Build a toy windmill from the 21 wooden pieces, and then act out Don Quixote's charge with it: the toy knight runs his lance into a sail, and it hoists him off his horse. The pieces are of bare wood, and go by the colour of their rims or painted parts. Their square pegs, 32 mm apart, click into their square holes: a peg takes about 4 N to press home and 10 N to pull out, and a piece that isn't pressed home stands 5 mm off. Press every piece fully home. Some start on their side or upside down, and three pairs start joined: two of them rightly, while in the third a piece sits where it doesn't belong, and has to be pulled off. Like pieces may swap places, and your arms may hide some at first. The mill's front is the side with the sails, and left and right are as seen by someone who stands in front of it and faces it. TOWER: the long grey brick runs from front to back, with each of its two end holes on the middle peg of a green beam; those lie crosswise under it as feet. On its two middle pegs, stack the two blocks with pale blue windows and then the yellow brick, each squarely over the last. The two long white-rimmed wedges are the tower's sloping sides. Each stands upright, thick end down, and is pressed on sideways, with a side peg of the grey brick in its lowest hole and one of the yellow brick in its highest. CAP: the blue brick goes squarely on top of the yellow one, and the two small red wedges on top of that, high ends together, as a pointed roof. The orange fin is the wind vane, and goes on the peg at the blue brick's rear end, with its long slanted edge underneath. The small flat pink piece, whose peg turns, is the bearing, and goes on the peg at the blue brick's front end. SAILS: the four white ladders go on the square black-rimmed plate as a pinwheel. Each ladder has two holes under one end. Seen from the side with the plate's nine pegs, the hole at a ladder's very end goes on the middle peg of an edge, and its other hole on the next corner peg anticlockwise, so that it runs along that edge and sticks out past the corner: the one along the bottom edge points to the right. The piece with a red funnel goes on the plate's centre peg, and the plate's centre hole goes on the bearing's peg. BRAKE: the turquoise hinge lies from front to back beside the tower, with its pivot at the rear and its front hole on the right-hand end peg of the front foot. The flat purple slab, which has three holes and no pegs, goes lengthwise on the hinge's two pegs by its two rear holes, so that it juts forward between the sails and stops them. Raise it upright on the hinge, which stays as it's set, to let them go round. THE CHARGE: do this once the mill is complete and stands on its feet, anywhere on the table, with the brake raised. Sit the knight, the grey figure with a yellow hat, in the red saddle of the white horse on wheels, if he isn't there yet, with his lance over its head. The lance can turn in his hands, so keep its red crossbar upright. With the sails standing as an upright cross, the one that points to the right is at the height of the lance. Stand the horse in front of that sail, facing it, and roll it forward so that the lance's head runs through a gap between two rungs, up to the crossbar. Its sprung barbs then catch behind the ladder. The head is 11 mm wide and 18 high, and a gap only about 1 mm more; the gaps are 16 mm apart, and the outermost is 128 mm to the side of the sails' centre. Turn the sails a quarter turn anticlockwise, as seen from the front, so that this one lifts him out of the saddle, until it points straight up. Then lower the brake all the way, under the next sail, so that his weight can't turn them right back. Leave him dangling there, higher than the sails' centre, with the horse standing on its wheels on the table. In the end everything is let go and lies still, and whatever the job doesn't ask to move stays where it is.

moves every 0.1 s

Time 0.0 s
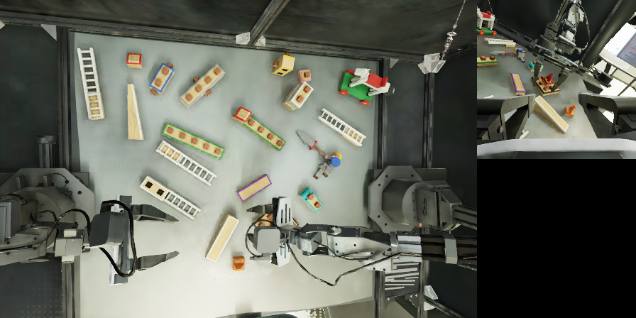C604 R542666207445583499498498400055 L500637211598519490500547588055

R500498504502498497500 L502497498500501502500
R500497507504497495500 L505494496501501504500
R500492514508493489500 L509488491502503510500
R500487520511489484500 L511483485502505514500
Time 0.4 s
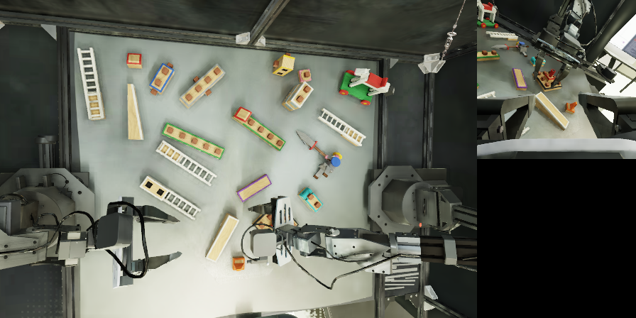C604 R544666209454589502508506400055 L501637210595528490496547588055

R506484526510483476500 L504483477504509523500
R512481529509479471500 L497485473506511529500
R515481525504479472500 L482492469508513536500
R516481519500479475500 L471497468510514541500
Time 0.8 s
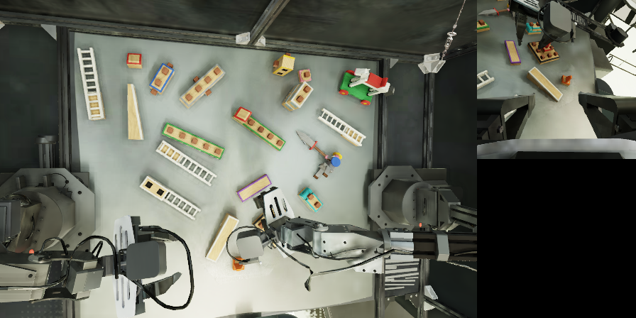C604 R549662217485599504539509408055 L498635201575563481491539592055

R512484513498484482500 L456500470514516546500
R508488509497490487500 L446499473517518548500
R502491506498496494500 L443494481518517544500
R499494504 L445488488517515539500
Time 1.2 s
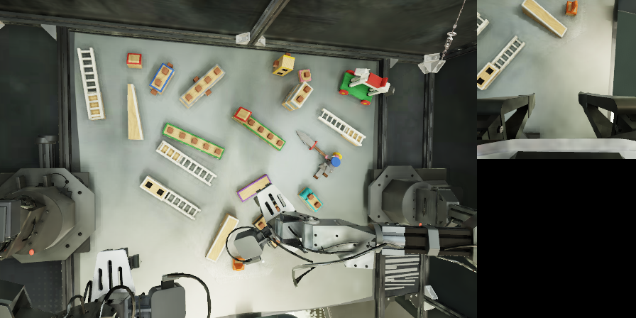C604 R553659218501600501552500415055 L481636193531594485493518598055

R497495504 L458486494513512528500
R496495504 L470487497510509519500
R496495504 L485490498505505509500
R496494504 L495493498502503503500
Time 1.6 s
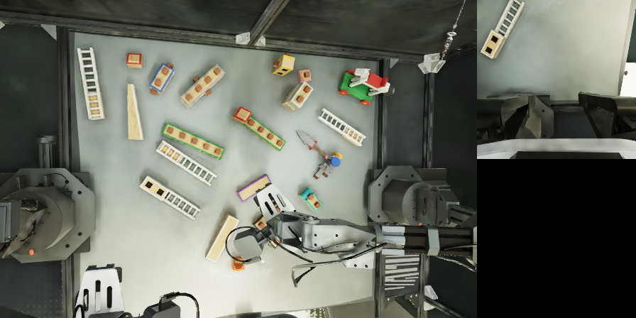C604 R553659219501600501552500414055 L468633192501600496501504600055

R498496503 L500495498
R499497502 L501495498
R499498501 L501495498
R499498500 L502495497
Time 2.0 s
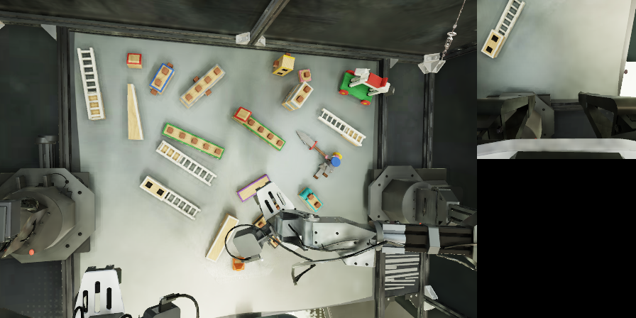C604 R552658219501600500551500414055 L468632192501600496501504600055

R500498500 L501497498
hold
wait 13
R497502503
R494504506
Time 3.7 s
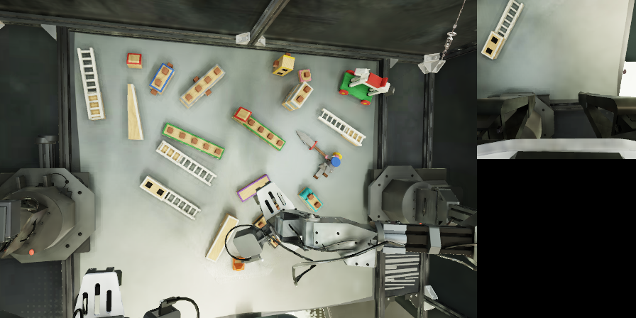C604 R552658220500600500551500414055 L468632192502600496502504600055

R489509511
R487518515
R487525517
R489528515
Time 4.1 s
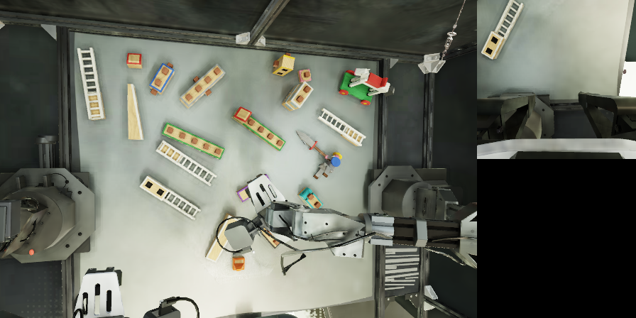C604 R547661224499600500551501414055 L468632192502600496502504600055

R493528510
R496526505
R499524503
R502524501
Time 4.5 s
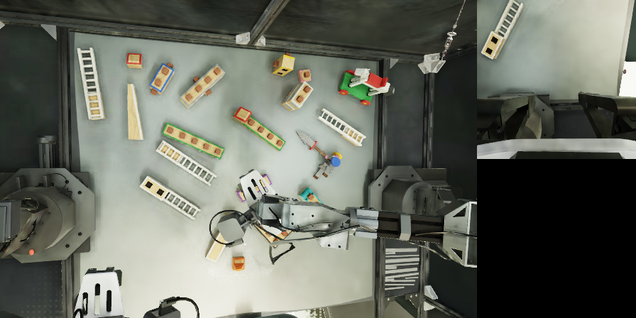C604 R545667225498600500551501414055 L468632191502600496502504600055

R504521502
R505519501
R505515501
R506513501
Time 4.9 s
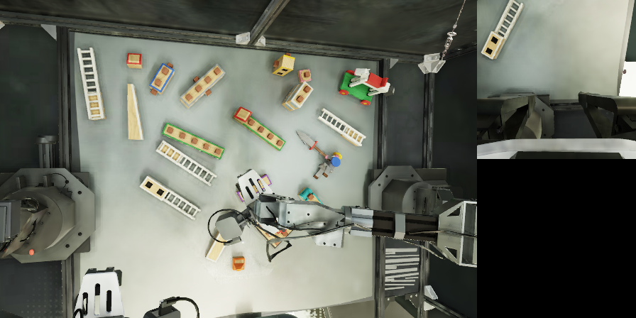C604 R544670225498600500551502414055 L468632191502600496502504600055

R506511502
R506511501
R506511501
R506511501500500497500
R504508502
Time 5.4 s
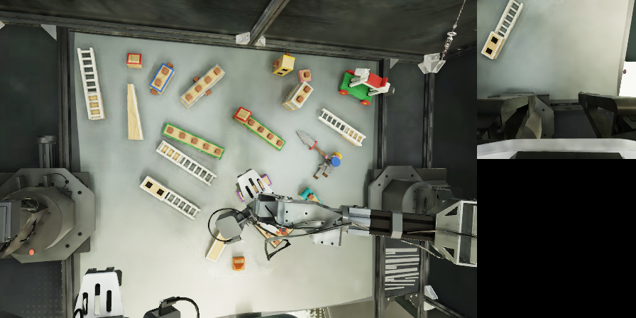C604 R545672225499600500551501414055 L468632191502600496502504600055

R502504502
R501502501
R501502500
hold
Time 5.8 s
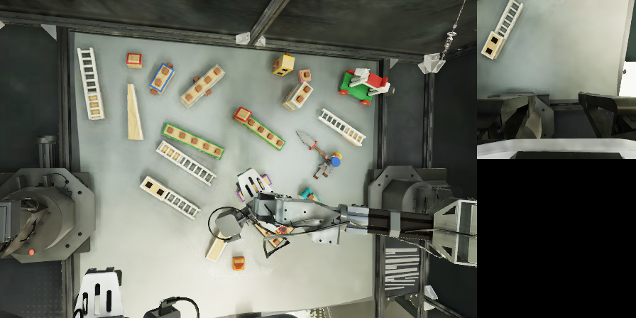C604 R546673225500600500551500414055 L468632191502600496502504600055

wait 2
R500501500
R500502500
R500504500
R500505500
R501508500
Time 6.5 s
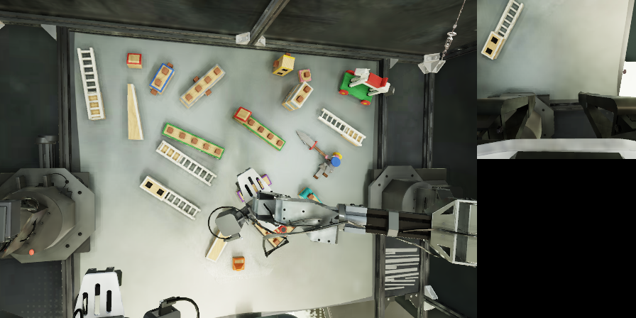C604 R546674225500600500551500414055 L468632191502600496502504600055

R500508500
R500507500
R500506500
R500505500
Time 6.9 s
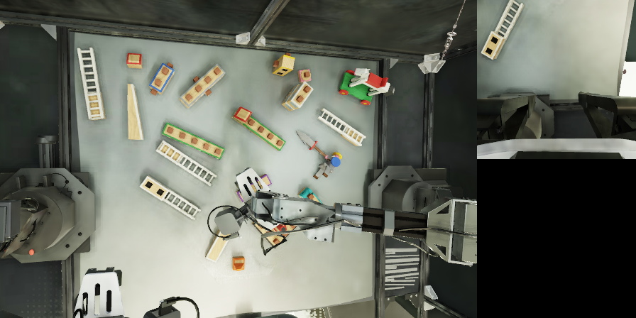C604 R546677225500600500551500414055 L468632191502600496502504600055

R499504500
R500505500
R500500500
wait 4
R501500500
hold
R501499500
R501499500
R501498500
R501498500
hold
R500498500
R500498500
hold
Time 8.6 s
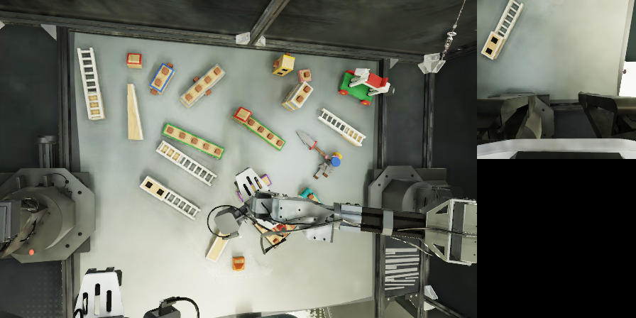C604 R546677225500600500551500414055 L468632191502600496502504600055

R501499500500499499460
R500499500500499500460
R499499500500500500460
R499499499500500501470
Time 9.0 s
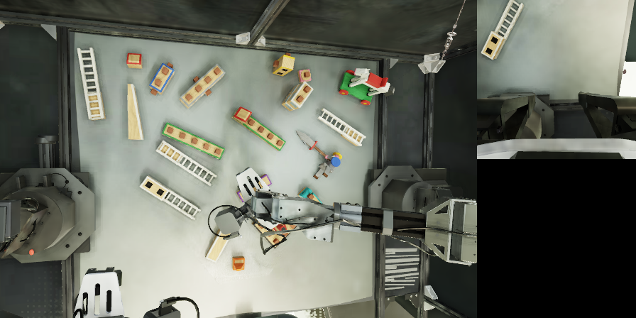C604 R546677226501600501552500414031 L468632191502600496502504600055

R499499500500500501470
R498499500500500501470
R498499500
hold
hold
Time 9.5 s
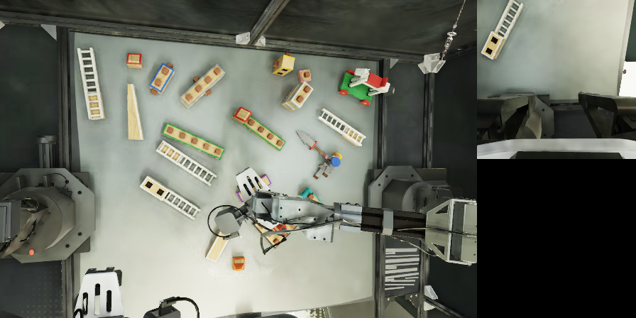C604 R546677226501600500552500414031 L468632191502600496502504600055

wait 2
R500497500
R500496500
R501492499
R502488500500502500490
R509477497500509500490
R516468497500516500490
R531459494499529500490
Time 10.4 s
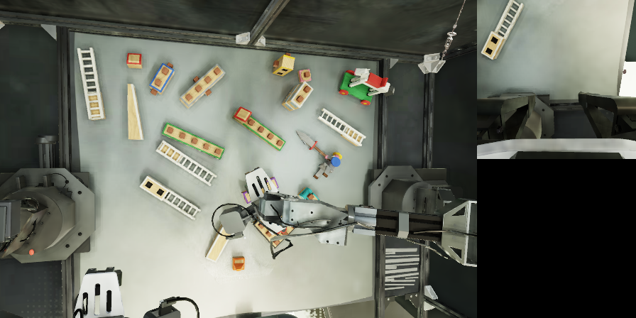C604 R550670225500600500538500408031 L468632191502600496502504600055

R543454491499539500490
R557460488499549500490
R565468487499554500490
R568486488499554500490
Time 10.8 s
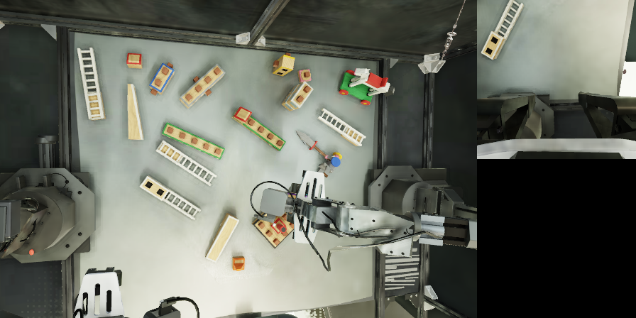C604 R569656223499600499474499403031 L468632191502600496502504600055

R566499488499551500490
R555513490500540499490
R544520492500531499490
R528521494500517498490
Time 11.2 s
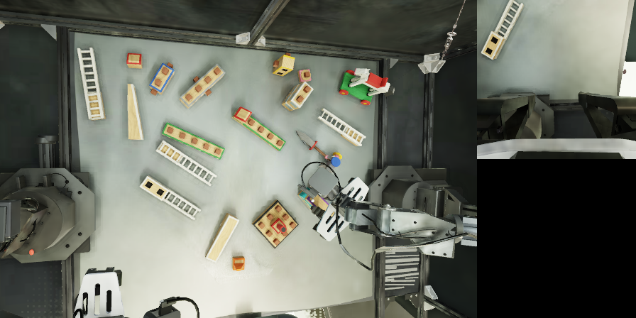C604 R587658220497600498431497428031 L468632191502600496502504600055

R516519496500507497490
R508515497500502497490
R505512498
R504509498
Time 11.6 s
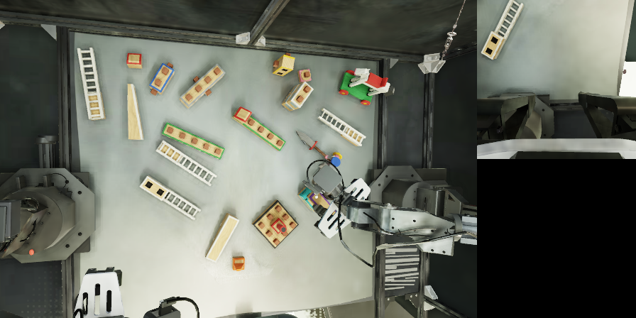C604 R590661220497600498428497431031 L468632191502600496502504600055

R503508498501499497490
R503507498501499497490
R503507498500499497490
R503506498500499497490
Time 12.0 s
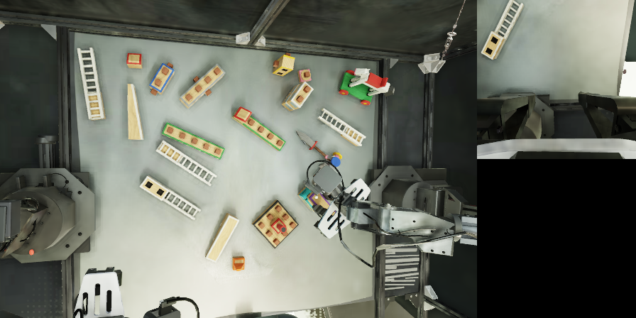C604 R590661220497600499428496431031 L468632191502600496502504600055

R503506499500499497490
R503505499
R502503499
R501502499
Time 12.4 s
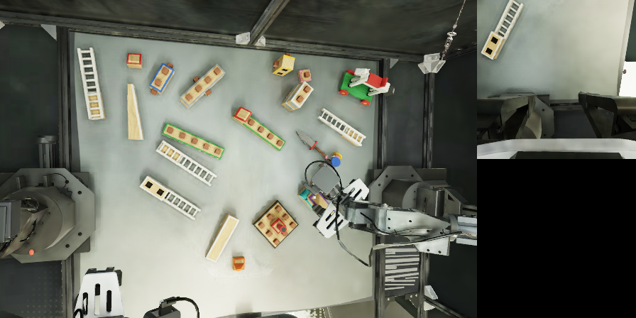C604 R590663219499600498428498431031 L468632191502600496502504600055

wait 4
R500500500
R500501500
R500503500500501499490
R500505499
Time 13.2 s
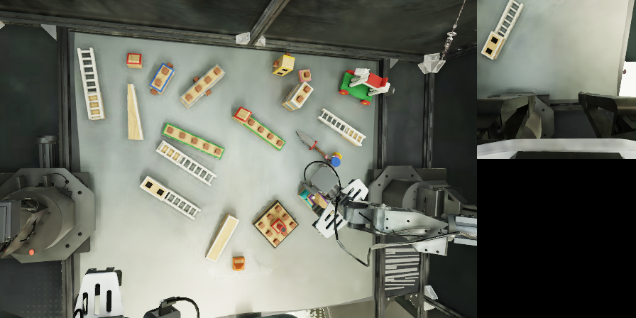C604 R591664219500600498428499431031 L468632191502600496502504600055

R500505499
R500506499501501499490
R500505499
R501504499
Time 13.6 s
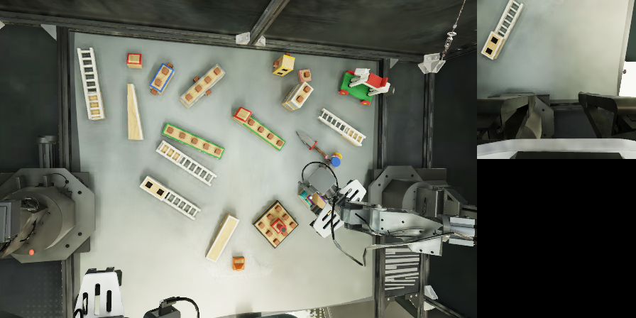C604 R591665219501600499428500431031 L468632191502600496502504600055

R500502500
hold
hold
hold
hold
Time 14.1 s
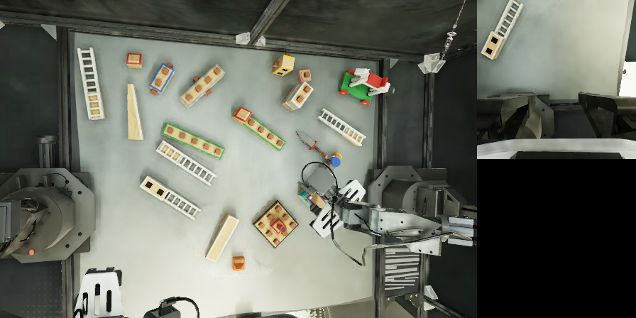C604 R591666219501600499427500431031 L468632191502600496502504600055

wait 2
R500501499
R501503500
R501503499499500499490
R502503500
R502503500500500498490
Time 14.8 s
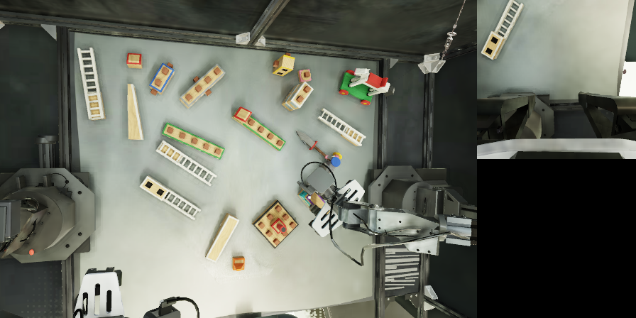C604 R591667219502600499427501432031 L468632191502600496502504600055

R502504500
R502504500
R502503500500500498490
R502503500
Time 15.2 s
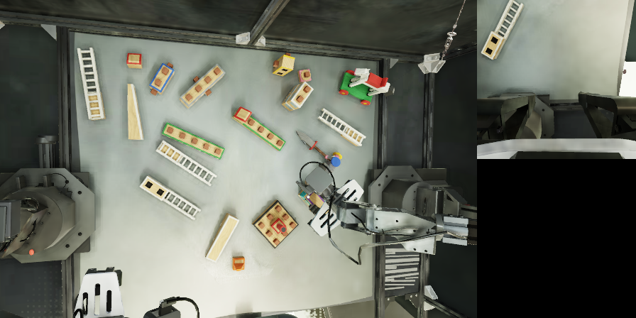C604 R591668219503600499427502431031 L468632191502600496502504600055

R502504500
R503504500
R504505500500500498490
R505506500
R506506500500500497490
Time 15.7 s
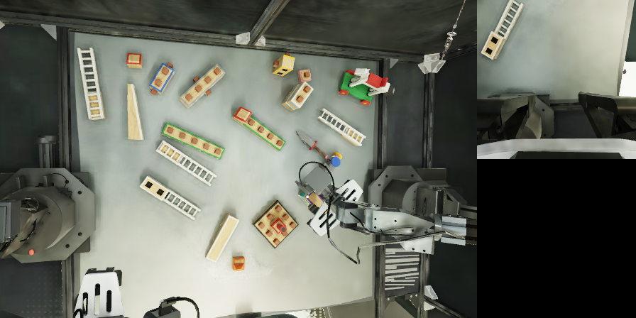C604 R591668219503600499427502432031 L468632191502600496502504600055

R505506500
R506506500
R507507500
R507506500500500497490
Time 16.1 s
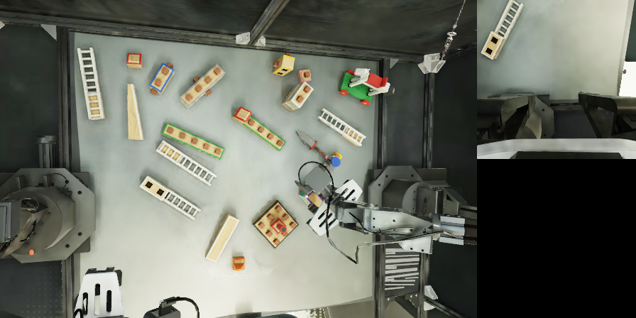C604 R591669219504600499427502432031 L468632191502600496502504600055

R507507500499500497490
R508508500499500496490
R509508500500500496490
R509509500500500496490
R500500500500500500490
R500500500
hold
R502502500
R502502501500500499519
R502502500500500499519
R502502500500500499517
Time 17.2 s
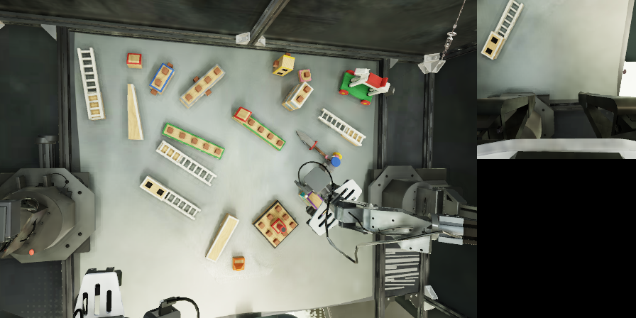C604 R592670219504600499427503432048 L468632191502600496502504600055

hold
hold
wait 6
R500497500 L507497499498494501500
R499495500 L514495499497488501500
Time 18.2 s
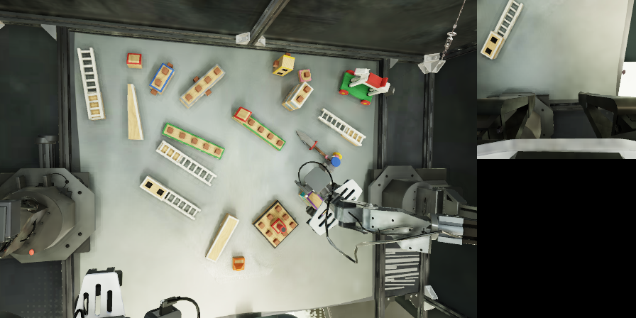C604 R592670219505600499427503432049 L469632191501600496501504600055

R499490500 L531490501495474503500
R497485500 L545487503493464504500
R492479502500496503500 L560486513491454505500
R489475503500491503500 L568485521489448505500
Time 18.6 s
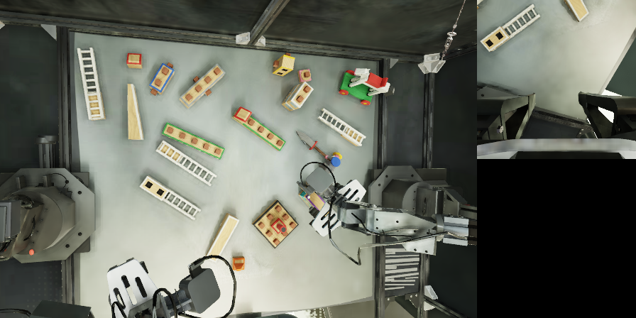C604 R593666219507600499429504429049 L485628193499599487454511588055

R483475508500478504505 L571489533488447505500
R479476513500468505505 L569491540488449504500
R473479520500456506500 L564495549489451503500
R470481526501449506500 L559497554489453502500
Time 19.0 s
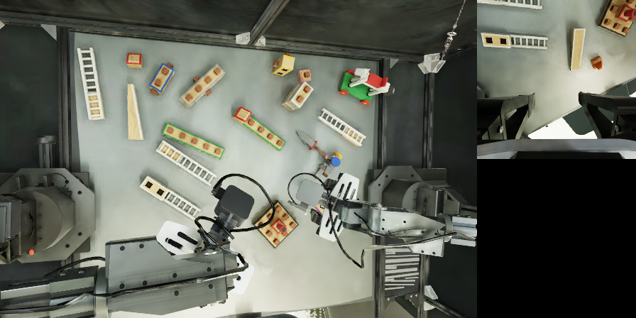C604 R586660222503600501470502405053 L509626207505597475411515542055

R469486529502445506500 L553501560489456502500
R468489530503443505500 L548504565489457502500
R468492532504443505500 L541507568490459501500
R468493533505444505500 L536508570490460501500
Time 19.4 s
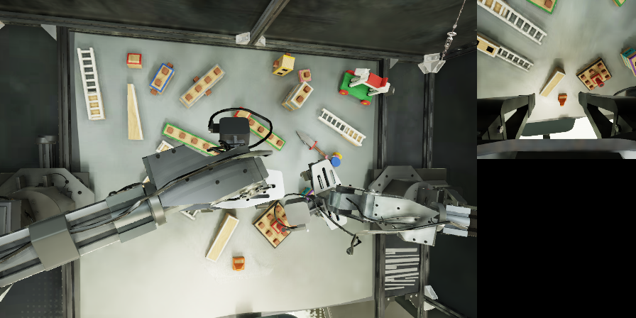C604 R578658231498600504535504406053 L523629227515594469401514495055

R468495536507444505500 L530511571490462500500
R468496536508444504500 L525515573490463500500
R469498537509444503500 L520520573490465499500
R469499538509444503500 L516523573491466499500
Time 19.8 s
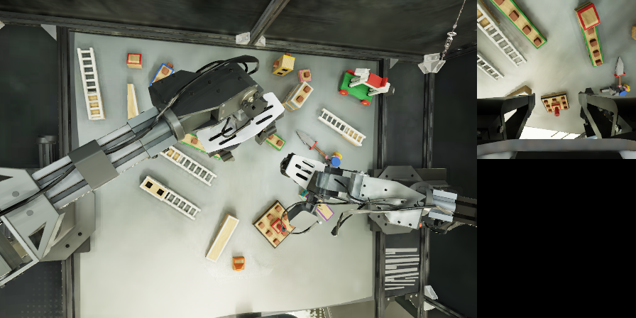C604 R569658242491599508589511457053 L533637252527590466414507450055

R471501539510444502500 L511531566492468499500
R471502540511445502500 L509538560493471499500
R471505540512445501500 L506540546494476498500
R472507541513445500500 L504540534496481499500
